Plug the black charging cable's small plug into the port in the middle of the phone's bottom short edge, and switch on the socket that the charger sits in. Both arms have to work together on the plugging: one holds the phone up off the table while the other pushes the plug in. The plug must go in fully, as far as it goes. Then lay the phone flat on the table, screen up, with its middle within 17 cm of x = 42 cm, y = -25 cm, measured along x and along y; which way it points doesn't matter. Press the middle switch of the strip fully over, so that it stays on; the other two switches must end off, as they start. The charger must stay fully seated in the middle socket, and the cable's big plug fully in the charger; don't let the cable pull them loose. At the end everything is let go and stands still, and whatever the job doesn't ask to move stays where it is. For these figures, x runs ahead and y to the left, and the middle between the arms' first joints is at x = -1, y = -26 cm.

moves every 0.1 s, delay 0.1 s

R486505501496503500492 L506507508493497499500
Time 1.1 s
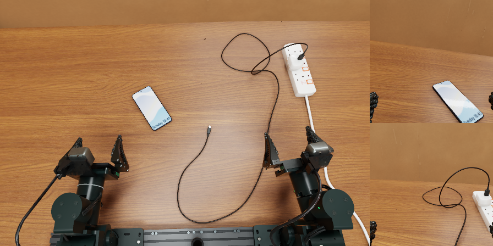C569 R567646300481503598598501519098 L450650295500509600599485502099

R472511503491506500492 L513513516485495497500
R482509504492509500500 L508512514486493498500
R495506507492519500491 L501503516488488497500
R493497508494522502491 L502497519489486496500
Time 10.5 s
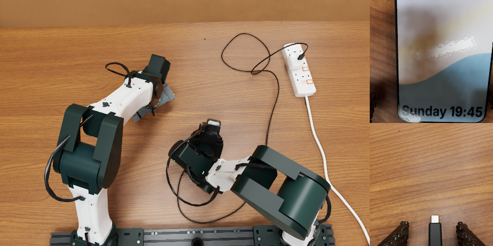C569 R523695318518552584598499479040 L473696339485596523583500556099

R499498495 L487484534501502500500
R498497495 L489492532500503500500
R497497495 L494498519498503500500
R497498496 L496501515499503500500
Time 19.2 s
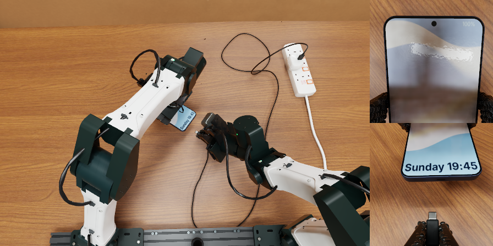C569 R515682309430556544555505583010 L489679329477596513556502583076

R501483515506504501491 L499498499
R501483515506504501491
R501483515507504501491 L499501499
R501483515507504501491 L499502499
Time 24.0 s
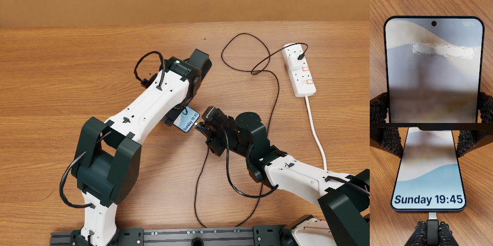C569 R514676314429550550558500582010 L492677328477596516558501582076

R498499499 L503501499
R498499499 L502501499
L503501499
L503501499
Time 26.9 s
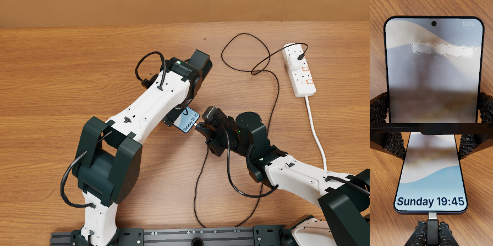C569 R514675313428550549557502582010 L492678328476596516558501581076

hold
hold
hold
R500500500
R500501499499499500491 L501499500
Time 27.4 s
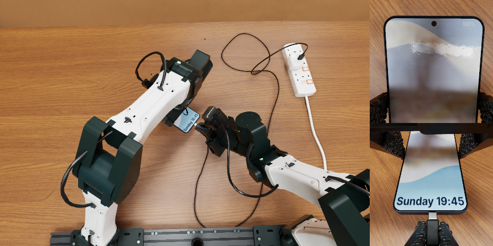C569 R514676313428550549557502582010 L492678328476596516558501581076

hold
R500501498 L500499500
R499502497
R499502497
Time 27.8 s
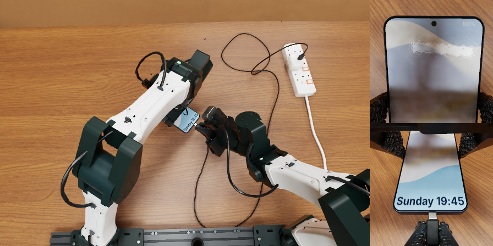C569 R514676313428550548557502582010 L492678328476596516559501581076

R499502497
R500502497
R500502497
R500502497
R500502497
R500502497
R499502497
R499502497
R500502497
R500502498
R500502498
R500502498
R500502498
R500502498
R500502498
R500502498
R500502498
R500502498
R500502498
R500502498
R500502498
R500502498
R500502498
R500502498
R500502498
R500502498499499499491 L500499501
R500503497
R500503497 L499499501
R500503497498499499491 L499499502501500501490
R500503496 L499499502
R500503497 L499499502
R500503497 L499499502
R500503497 L499498502
R500503497 L499499502
R500503497 L499499502
R500503497 L499499502
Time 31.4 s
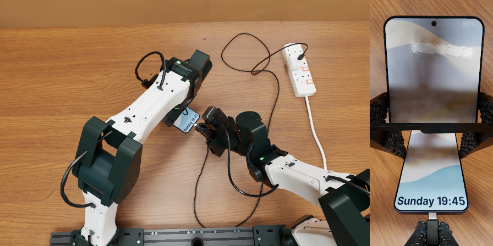C569 R514676313428550547556503582010 L492678328477596515558502581076

L497498503
L497498503
L497498503502500502490
L497498503502500502490
L497498503502500502490
L496498503502500503490
L496498503502500503490
L496498503502500503490
L496498503502500503490
L497498503502500502490
L497498503502500502490
L497498503502500502490
L497498503502500502490
L497498503502500502490
L497498503
L497498502
L498498502
L498498502
L498498502
R500499501 L498498502
R500498501 L498499502
R500498501501500501491 L498499502
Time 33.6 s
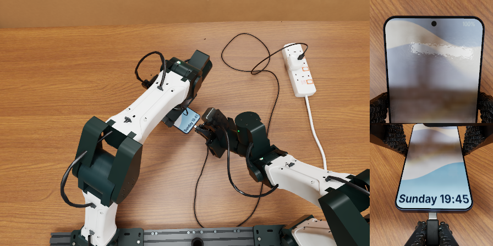C569 R514677312428552546556504583010 L493678327477596514559502581076

R500497502 L498499502
R500497502 L498499502
R500497502 L498499502
R500497502 L498499501
R500497502 L498499501
R500497502 L498499501
R500497502 L498499501
R500497502 L498499501
R500497502 L498499501
R500497502 L498499501
R500497502 L498499501
R500497502 L498499501
R500497502
R500498502
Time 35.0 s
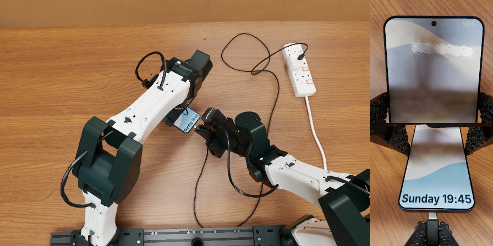C569 R513676312427551546555504583010 L493678328477596515559501581076

R501498502
R501498502
R501498502
R501498502
R501499502
R501498503
R501499502
R501499502
R501499503
R501499503
R501499503
R501499503
R501499503
R501499502
R501499502 L501501499
R501499503 L502501498499500499490
R501499502 L503502497498500498490
R501499502 L504502497498500497490
R501499503 L505502497498500497490
R501499503501501500491 L505502496498500497490
R500498503 L505502496498500497490
R501499503502501500492 L505502496497500497490
R501499503 L505503496497500497490
R501499503 L506503496497500496490
R501500503 L507503496497500496490
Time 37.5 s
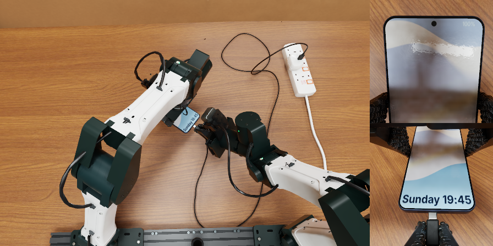C569 R513676312427550546555504584010 L492677328477596515558501581076

R502501502 L507503496497500497490
R502501502 L507503496497500497490
R502501502 L507503496498500497490
R502501502 L508503497498500496490
R502501502 L507503496497500496490
R502501502 L507503495497500496490
R502501502 L507503495497500497490
R502501502 L507503496497500497490
R502502501 L507503496497500497490
R502502501 L508503497498500496490
R501502501 L508503497498500496490
R501502501 L507503495497500497490
R501502500 L507503495497500497490
R501502500 L507503496497500496490
R501502500 L508503496497500496490
R501502500 L507503496497500497490
R501502500 L507503496497500497490
R501502500 L508503497498500496490
R501502500 L508503497498500496490
R501502500 L507503496497500497490
L507503495497500497490
R501502500 L507503496497500496490
L508503496498500496490
L507503496497500496490
R501502500499501499491 L507503495497500497490
R501502500 L508503495497500496490
R502502501 L508503495497500496490
R502503501499502499491 L508503495497500496490
R502503501 L508503495497500496490
R503503501499502498491 L508503495497500496490
R502503501 L508503494497500496490
R502503501 L508503494497500496490
R502503501 L508503494496500496490
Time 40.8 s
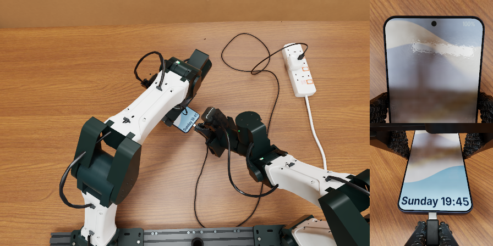C569 R513675313427550547555503583010 L492677328477596516558501581076

R502503500 L508503494496500496490
R502503500 L509503495497500496490
R502503500 L509503495497500496490
R502503500 L509503495497500496490
R502503500 L509503495497501496490
R501502500 L509503495497501496490
L508503496497500496490
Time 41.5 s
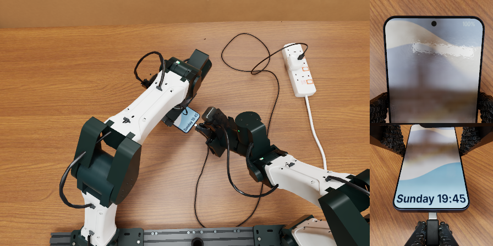C569 R514676313429551548557502582010 L492677328478596515558501581076

R498499499 L507503496497500497490
R497498498 L507503496498500497490
R497498498 L507503497498500497490
R497498498 L507503496498501497490
R497498498 L507503496497501497490
R497498498 L506503495497500497490
R497498498 L507502496498500497490
R498498499 L507502497498500497490
R498498499 L506502496497500497490
R498498499 L507502496498501497490
R498498499 L507502497498501497490
R498498499 L507502496498500497490
R498498499 L506502496498500497490
R497498499 L507502496498500497490
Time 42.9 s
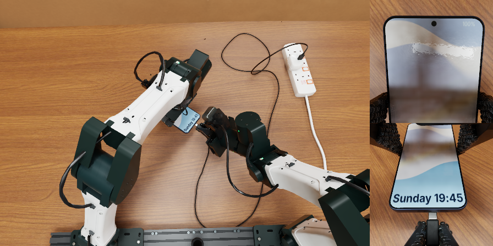C569 R515677313430552549558502582010 L493678327478596515558501581076

R497497499 L506502496497501497490
R497497499 L506502496498500497490
R497497500 L506502497498500497490
R497497500 L506502496498500497490
R497497499 L506502496497500497490
R497497499 L507502496497501497490
R496496499 L508502496498501497490
R496496499501498502491 L508502496498500496490
R497496499 L508502496497500496490
R497496499 L507502495497500496490
R496496499501498502492 L508502496497501496490
R496496499501498502491 L508503496497501496490
R496496499501498502491 L508502496498500496490
R496496499501498502491 L508502496498500496490
R496496498501498502491 L507502495497500496490
R496496499501498502491 L507503495497501497490
R497496499 L508502495497501497490
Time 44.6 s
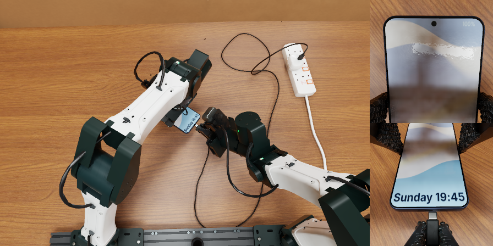C569 R514677313430552548557502582010 L493678327478597515558501581076

R497496500 L508502496497500496490
R497496500 L508502496498500496490
R497497500 L508502496498500496490
R498497500 L508502496497501496490
R498497500 L507503495497501497490
R498497500 L508502495497501496490
R498497500 L508502496497500496490
R499497501 L508502496497500496490
R499497501 L508502496498500496490
R498497501 L508502496498500496490
R498497500 L508502496497501496490
R498497500 L508502495497501497490
R498497501 L508502496497501496490
R499497501 L508502496498500496490
R499497501 L508502496498500496490
R499497501 L508502495497500496490
R499497501 L508502495497501497490
R498497501 L508502495497501496490
R498497501 L508502496498501496490
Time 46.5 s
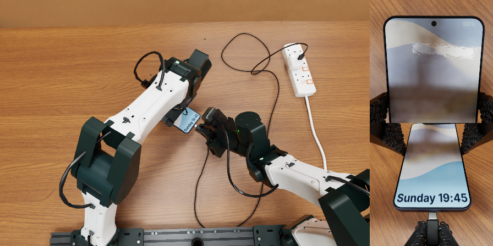C569 R514677313429552547556503583010 L493678327478597515558501581076

R499497501 L508502496498500496490
R500498502 L508502495497500497490
R500497502 L508502495497500497490
R499497502501500501491 L508502496498501496490
R499497502 L508502496498501496490
R499497501 L508502495497501497490
R499498501 L508503495497500497490
R499498501 L508503496497500497490
R499497501 L508502496498501496490
R499498501 L509503496498501496490
R499497501 L508503495497501497490
R499498501 L507503495497500497490
R499498501 L508503495497500497490
R499498501 L508503496498501496490
R499498501 L508503496498501496490
R499498501 L508503495497501497490
R499498501 L508503495497501497490
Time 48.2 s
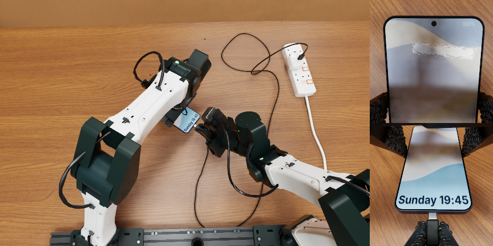C569 R514676313428551547556503583010 L492678327479597515558501581076

R499498501 L508503495497501497490
R500498501 L508503496497501497490
R500498501 L508503496497500497490
L509503496498501496490
R499498501 L509503496498501496490
R500498501 L508503495497501497490
R500499501 L508503495497501497490
R500499501 L508503495497501497490
L509503496497500497490
L509503496497501497490
L509503496498501496490
L509503496498501496490
R499499501 L510504495497501496490
R499499501 L511505493496501495490
R499499502 L512505492495501495490
R498499503 L513506491494501494490
R498499503 L515506491494501493490
R498499504 L517506491494501492490
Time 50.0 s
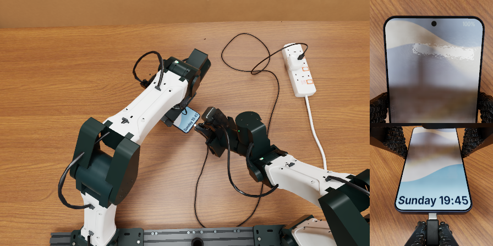C569 R513676313427550547556503583010 L492677327479597515558500582076

R497499504 L518506490494501491490
R496499505 L519506490494501491490
R497499505 L518506490493501491490
R497499504 L518506489494501492490
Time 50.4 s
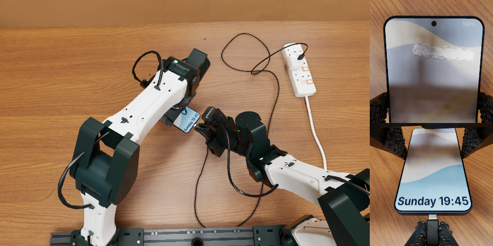C569 R513676313427550547556503583010 L493677327481597514558500582076

R497499504 L516505491495501493490
R497499504 L516505491495501493490
R497499504 L516505491495502493490
R497499504 L516505491495502493490
R497499504 L516506491494502493490
R498499503 L516505490494501493490
R498499503 L516505491495501493490
R498499503 L517505491495502493490
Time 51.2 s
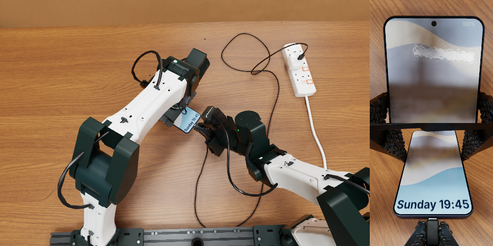C569 R513676313427550547556503583010 L493677327481597513557500582076

R498499503 L517505491495502493490
R498499503 L518506489494502492490
R498498503 L520506488493502491490
R498498503 L521506487493502491490
R497498503501500500491 L523506487492502490490
R497498503 L523506487493502490490
R497498503 L523506487493502489490
R498498503 L523506487493502490490
R498498503 L523506486492502490490
R498498503 L523506486492502490490
R498498503 L523506487493502490490
R498498503 L523506487493502490490
R498498503 L523506487493502490490
R498498503501500500514 L517505491495502494490
R498498503501500500511 L511503495498502498490
R498499502501500500528 L505502499500502502490
R500504498499500499519 L494500506504501508490
R507492495498501498510 L495502505503501507490
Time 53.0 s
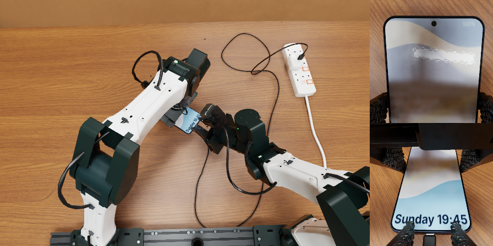C569 R512674315426547548556502583035 L494678327483598513558500582076

R513479492497501498500 L495505504503500506490
R518464491 L495508503502500504490
R512468497 L496509502501500504490
R522482505500504500495 L497509502500500503490
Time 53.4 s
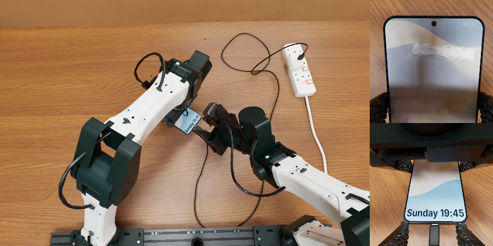C569 R514667312427550547556504583040 L493678327480597514558500581076

R534498508494508498495 L497509503501499503490
R542499511493510497500 L497512502500499503490
R541495514495510498494 L496513501500499504490
R540496515495509499494 L497514502500499504490
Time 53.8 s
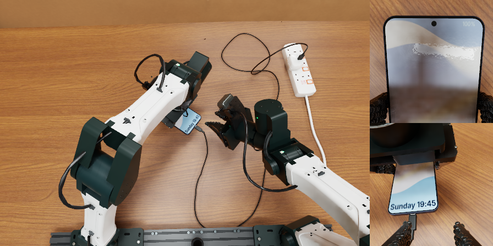C569 R524664316433553551564508576034 L493679327480597515558500581076

R542501515494509498500 L497516501500499503490
R528502508495505499500 L497515501499499503490
R527504508495505498493 L496515500499499504490
R532508509492507498493 L497516501499499504490
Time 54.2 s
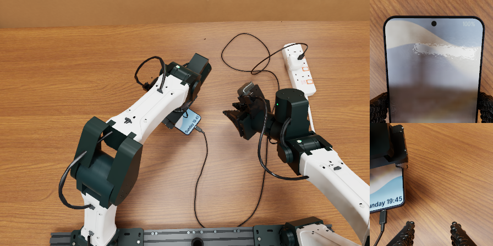C569 R536662323439556556572511568029 L493681327480597516558499581076

R541510513491510498500 L496518501499499504490
R530508508494507498500 L496517500499499504490
R529508507494506498494 L496518500498499504490
R533509509492507498494 L496519500498498504490
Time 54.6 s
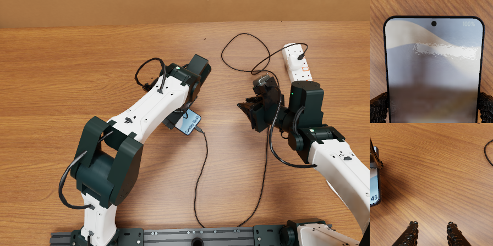C569 R546663328445560558579514560023 L493682327480597516558498581076

R541509513491509498500 L496521500498498504490
R528508507493506498500 L496521500498498504490
R528507507493506498494 L496522499498498504490
R532509508492507498494 L496523499498498504490
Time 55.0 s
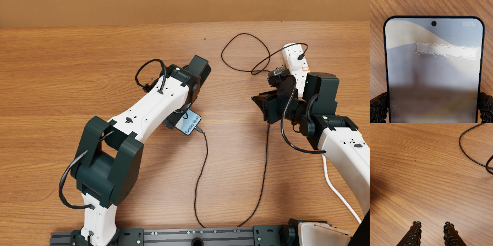C569 R556663333452565559585517551017 L494683328481597517558497581076

R542510513491510498500 L495525499497498505490
R530509507493507498500 L495523499497499505490
R530509507493507498500 L495523499497499505490
R534509508492509498500 L496522499498498504490
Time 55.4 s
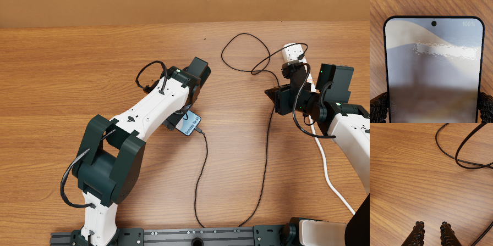C569 R566664338457569559589520541013 L494685328480597517558498581076

R544511511490511497500 L496524499498498504490
R533511505492508497500 L495523498498498505490
R532511507493508497493 L495523498497498505490
R534512509492508498493 L495523498497499505490
